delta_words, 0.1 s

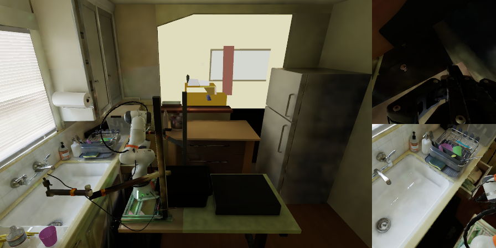R -484 1140 1632, -30 95 -3, -47 -17 -87, 0. Camera 1177, 0 37 93, 100 0 0

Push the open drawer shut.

R left 40 up 5 away 3 tipleft 4
